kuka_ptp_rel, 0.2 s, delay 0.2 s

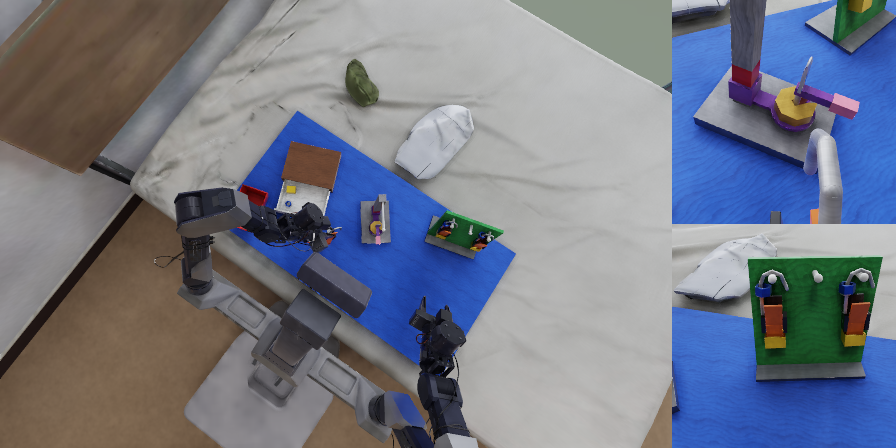R joints 22 59 -28 -10 -13 -2, 291 -276 258, 68 13 -72, 19 -98 0, 60. L joints -42 94 -41 -20 7 1, 306 82 176, 40 -46 -79, -56 -81 19, 18. Camera 208 -14 1204, 13 9 -99, 55 -83 -1

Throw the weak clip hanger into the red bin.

R: GRIP(60.2)
L: PTP_REL {A1 9.24, A2 -1.98, A3 -0.95, A4 10.77, A5 -4.05, A6 -2.70}
L: GRIP(0.0)
